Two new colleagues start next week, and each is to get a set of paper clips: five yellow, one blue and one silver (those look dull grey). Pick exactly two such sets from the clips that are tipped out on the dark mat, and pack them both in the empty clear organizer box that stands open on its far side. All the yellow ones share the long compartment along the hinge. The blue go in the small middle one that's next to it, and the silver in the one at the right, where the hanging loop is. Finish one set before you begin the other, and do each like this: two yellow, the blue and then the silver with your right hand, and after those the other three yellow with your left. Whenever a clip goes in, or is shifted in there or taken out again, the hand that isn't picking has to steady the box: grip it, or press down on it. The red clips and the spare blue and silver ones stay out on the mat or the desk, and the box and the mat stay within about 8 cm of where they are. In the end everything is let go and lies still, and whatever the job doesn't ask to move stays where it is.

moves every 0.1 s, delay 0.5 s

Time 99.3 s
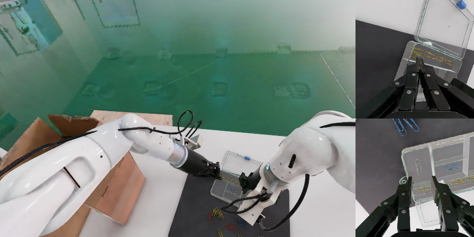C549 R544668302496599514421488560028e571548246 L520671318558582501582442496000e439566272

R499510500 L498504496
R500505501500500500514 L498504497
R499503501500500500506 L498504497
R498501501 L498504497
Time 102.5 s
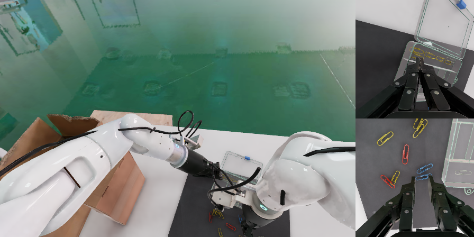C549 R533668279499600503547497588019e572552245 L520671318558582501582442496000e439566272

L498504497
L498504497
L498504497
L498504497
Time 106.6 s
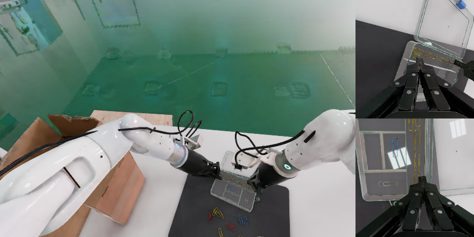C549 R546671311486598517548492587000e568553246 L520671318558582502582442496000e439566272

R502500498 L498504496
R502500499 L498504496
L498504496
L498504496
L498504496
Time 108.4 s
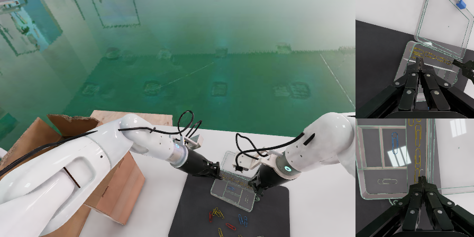C549 R547673310487598517548492587000e568554246 L520671318558582502582442496000e439566272

R496501502 L498504496
R496501502 L498504496
R496502501 L498504496
R497502501 L498504496
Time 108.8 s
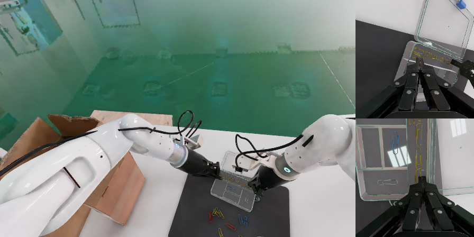C549 R547674310487598517548492587000e567554246 L520671318558582502582442496000e439566272

R497501501 L498504496
R497500501 L498504496
R497500501 L498504496
R497500501 L498504496
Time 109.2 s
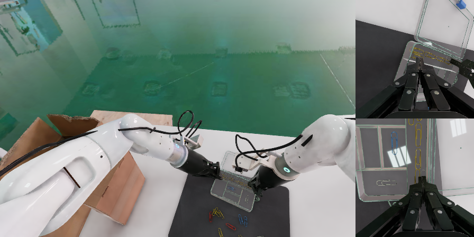C549 R547675310487598517548492587000e567555246 L520671318558582502582442496000e439566272

R497500501 L498504496
R498500501 L498504496
R498500500 L498504496
L498504496
L498504496
L498504496
L498504496
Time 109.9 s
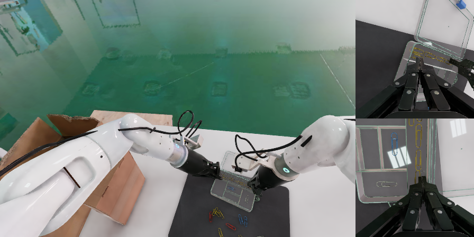C549 R547675310487598517548492587000e566555246 L520671318558582502582442496000e439566272

R500499501502501500500 L498504496
R498499502503501499500 L498504496
R498500501 L498504496
R496500502 L498504496
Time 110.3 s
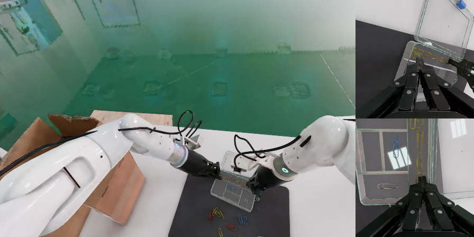C549 R546675310486598517548492587000e567555246 L520671318558582502582442496000e439566272

R497500502 L498504496
R498501502 L498504496
L498504496
R499501500 L498504496
R499502500 L498504496
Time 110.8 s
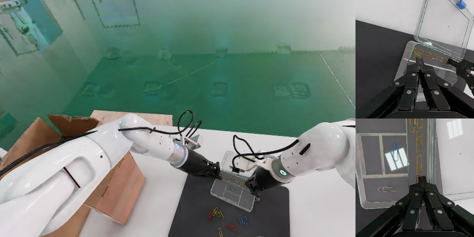C549 R545675311487597520549489586000e570556244 L520671318558582502582442496000e439566272

R499502500 L498504496
R500500500 L498504496
L498504496
R500499500 L498504496
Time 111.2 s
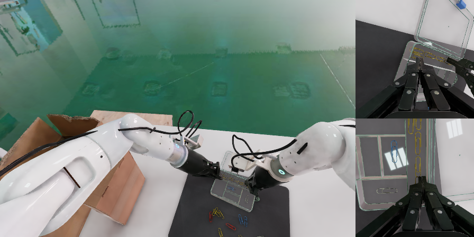C549 R545675311487597520549489586000e569556245 L520671318558582502582442496000e439566272

R500498499 L498504496
L498504496
L498504496
L498504496
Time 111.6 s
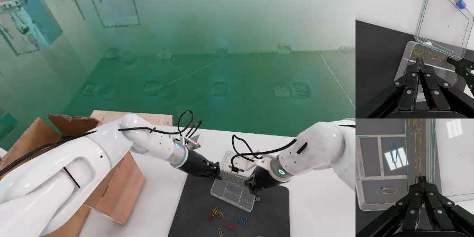C549 R545675311487597520549489587000e568556245 L520671318558582502582442496000e439566272

L498504496
R501500500 L498504496
R501501500 L498504496
L498504496
L498504496
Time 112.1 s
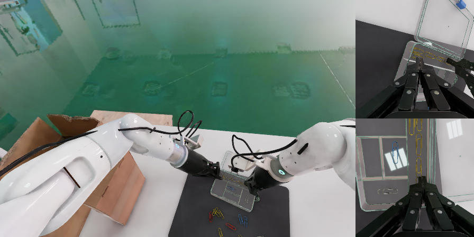C549 R544675311487597520549489587000e569556245 L520671318558582502582442496000e439566272

L498504496
L498504496
L498504496
L498504496
L498504496
L498504496
L498504496
L498504496
R498501501500499500500 L498504496
R498502501 L498504496
R498501500 L498504496
L498504496
L498504496
L498504496
L498504496
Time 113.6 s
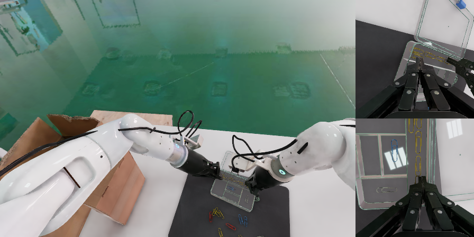C549 R545675311487597519548489587000e568556245 L520671318558582502582442496000e439566272

L498504496
L498504496
L498504496
L498504496
L498504496
R498501499 L498504496
R498501498 L498504496
R498501496 L498504496
R499501494 L498504496
R499501494 L498504496
R500501494 L498504496
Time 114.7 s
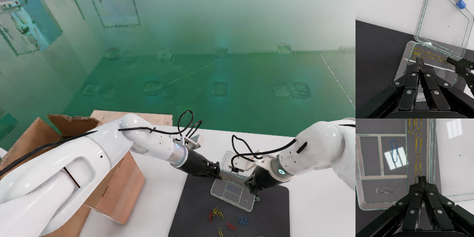C549 R545675311487597519548489587000e568556245 L520671318558582502582442496000e439566272

R500501496 L498504496
R499501497 L498504496
R497501499 L498504496
R496501500 L498504496
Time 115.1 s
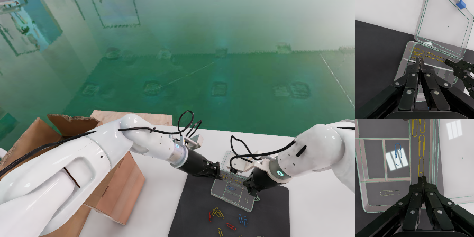C549 R543675311487597520548489587000e569556244 L520671318558582502582442496000e439566272

R494501502 L498504496
R492501503 L498504496
R493501501 L498504496
R492501501 L498504496
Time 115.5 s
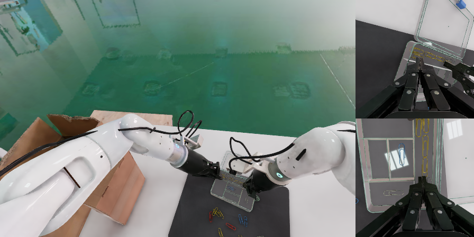C549 R543675310487597520548489587000e570556244 L520671318558582502582442496000e439566272

R491501502 L498504496
R491501501 L498504496
R490501502 L498504496
R489500502501499501500 L498504495
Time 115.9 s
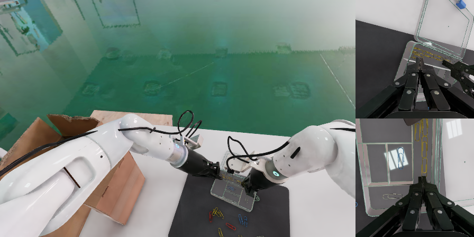C549 R541675311488597520548488587000e568556245 L520671318558582502582442496000e439566272

R489500502 L498504495
R490501501 L498504495
R494501499 L498504495
R498501498 L498504495
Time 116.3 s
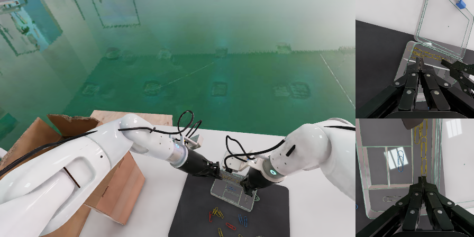C549 R541675311488597519548488587000e566556246 L520671318558582502582442496000e439566272

R498501498 L499504496
R498501498 L499503496
R498501498 L499503495
R498501498 L498503495
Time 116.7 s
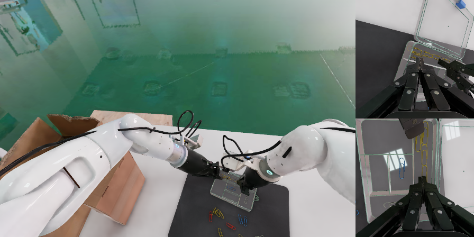C549 R538675313487597521548488587000e566556246 L520671318558582502582442496000e439566272

R498501498 L498504496
R498501498 L498504497
R498501498 L498503497
R498501498 L498503497
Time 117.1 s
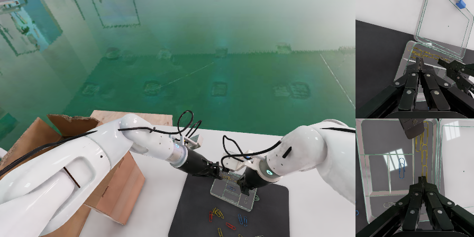C549 R538675313487597521548488587000e566556246 L520671318558582502582442496000e439566272

R498501498 L498503497
R499498499 L498503497
R499496499 L498503497
R503495498499500501500 L498503497
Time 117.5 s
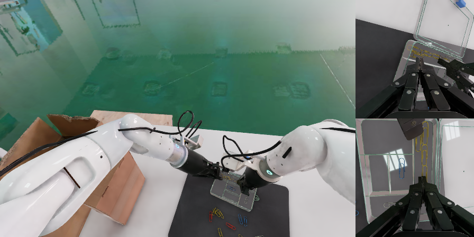C549 R538675313487597521548488587000e566556246 L520671318558582501582442496000e439566272

R507496498499500502500 L498503497
R515497497499500503500 L498503497
R520498496499500503500 L498503497
R519500497499501503500 L498503497
R515501497498501503500 L498503497
R508501497 L498503497
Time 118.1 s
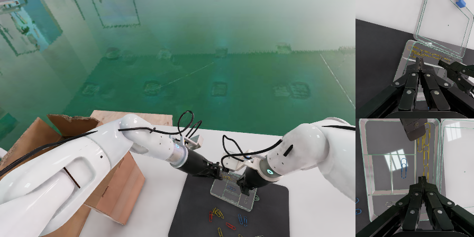C549 R538674312486597520547489588000e566555246 L520671318558582501582442496000e439566272

R501500499 L498503497
R497499501 L498503497
Re504500498 L498503497
Re505500498 L498503497
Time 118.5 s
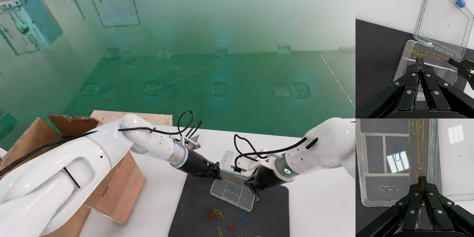C549 R545674311483597519546491588000e569555245 L520671318558582501582442496000e439566272

Re505500498 L498503497
Re505500498 L498503497
Re505500498 L498503497
Re505500498 L498503497
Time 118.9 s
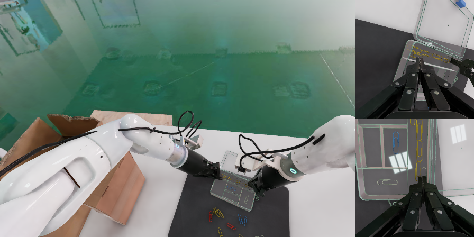C549 R547675310482597518547493588000e568555245 L520671318558582501582442496000e439566272

Re505500498 L498503497
Re505500498 L498503497
Re505500498 L498503497
Re505501498 L498503497
Re505501498 L498503497
Re505501498 L498503497
Re505500498 L498503497
Re505500498 L498503497
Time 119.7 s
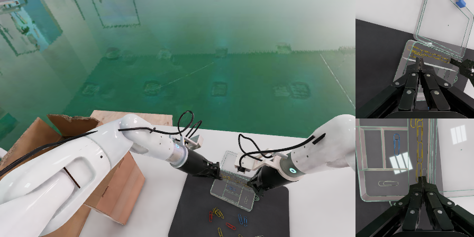C549 R546674310481597517547493588000e568555245 L520671318558582501582442496000e439566272

Re505501498 L498503497
Re505501498 L498503497
Re505500498 L498503497
Re505500498 L498503497
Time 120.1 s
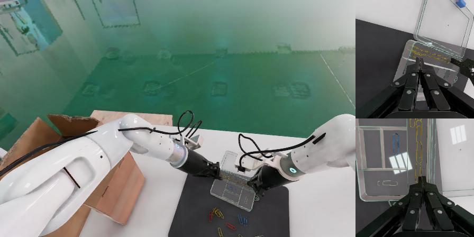C549 R547674310481597518547493588000e568555245 L520671318558582501582442496000e439566272

Re505501498 L498503497
Re505501498 L498503497
Re505500498 L498503497
Re505500498 L498503497
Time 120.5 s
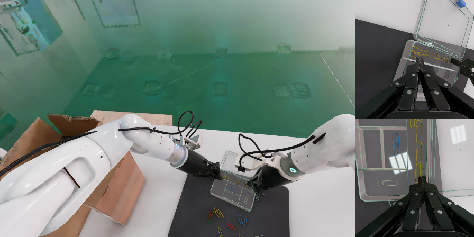C549 R547674310481597518547493588000e568555245 L520671318558582501582442496000e439566272

Re505501498 L498503497
Re505501498 L498503497
Re505500498 L498503497
Re505500498 L498503497
